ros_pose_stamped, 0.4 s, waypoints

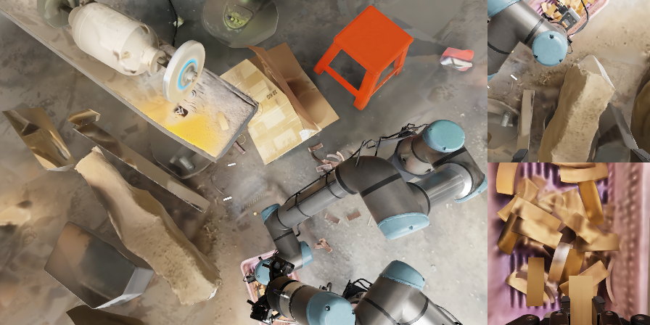R 354 311 106, 0 0 -100, 73 68 0, 22. L 376 360 677, 44 0 -90, 0 100 0, 87. Camera 410 376 1716, 11 -26 -96, -92 -40 0
right_pose: {position: {x: 0.3538, y: 0.3110, z: 0.1061}, orientation: {x: -0.397, y: -0.918, z: 0.001, w: 0.001}}
right_gripper: {position: 0.0216}
left_pose: {position: {x: 0.3758, y: 0.3597, z: 0.6771}, orientation: {x: 0.002, y: 0.974, z: -0.001, w: 0.226}}
left_gripper: {position: 0.0874}

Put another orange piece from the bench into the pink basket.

right_pose: {position: {x: 0.3521, y: 0.3111, z: 0.1027}, orientation: {x: -0.396, y: -0.918, z: 0.001, w: 0.002}}
right_gripper: {position: 0.0004}
left_gripper: {position: 0.0875}
